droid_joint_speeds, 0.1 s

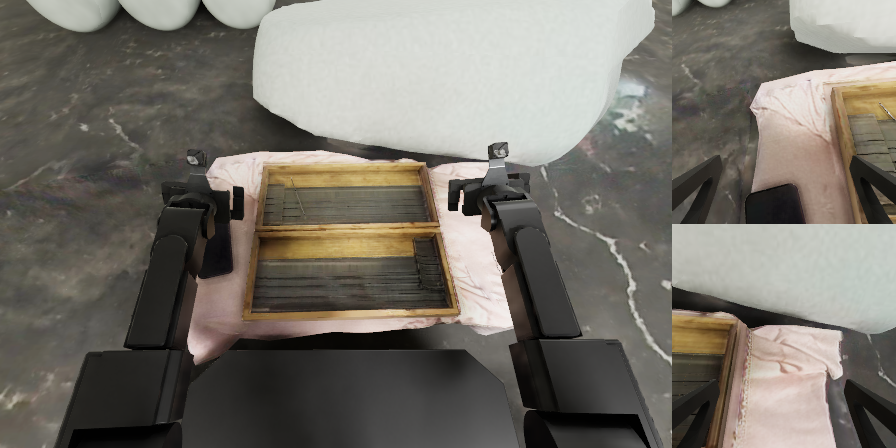R joints -7 10 0 -86 0 0 34, 614 -281 137, 85 -10 -52, -1 -98 17, 99. L joints 5 -9 1 87 0 0 -35, 600 282 127, 83 10 -55, 2 -99 -16, 99. Torso joints 260. Base. Camera 217 26 639, 51 -1 -86, 0 -100 1

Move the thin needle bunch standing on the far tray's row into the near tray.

[0.00, 0.00, 0.00, 0.00, 0.00, 0.00, 0.00, 0.01, 0.05, 0.06, 0.00, 0.00, -0.06, 0.22, -0.61, 0.09, 0.000, 0.000, 0.000, 0.00]
